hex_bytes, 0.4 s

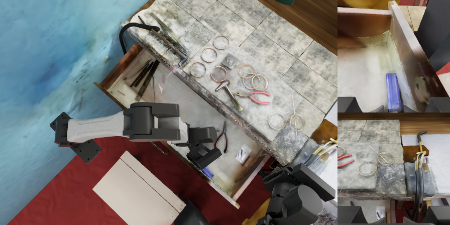R 333 685 -21, 55 57 61, 74 1 -67, 31. L 134 954 13, 42 58 -69, -82 -8 -57, 34. Camera 755, -1 97 24, 100 1 0

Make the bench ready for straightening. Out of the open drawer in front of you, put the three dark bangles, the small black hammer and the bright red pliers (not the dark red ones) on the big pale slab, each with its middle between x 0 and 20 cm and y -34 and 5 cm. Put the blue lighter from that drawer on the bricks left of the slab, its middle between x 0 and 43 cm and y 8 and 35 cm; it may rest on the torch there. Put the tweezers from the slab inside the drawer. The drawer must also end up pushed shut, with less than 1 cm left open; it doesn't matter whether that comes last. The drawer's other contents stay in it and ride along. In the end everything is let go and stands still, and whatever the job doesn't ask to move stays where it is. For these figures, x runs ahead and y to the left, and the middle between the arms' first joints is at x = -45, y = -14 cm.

80080080080080080095F7E28008187FA800807D5A
